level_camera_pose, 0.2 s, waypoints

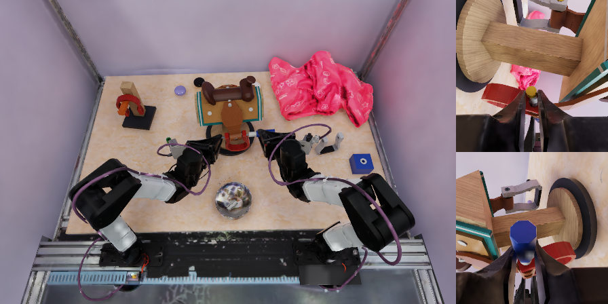R 93 811 520, -20 26 94, 9 96 -25, 22. L -60 828 514, 24 25 94, -2 -97 26, 12. Camera 951, -3 87 49, 100 3 0
R523703380480526594509596475022 L485707378524525594498403526012

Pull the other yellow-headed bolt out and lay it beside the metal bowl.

R526703380481528594511596474007 L485707378524524594498403526000
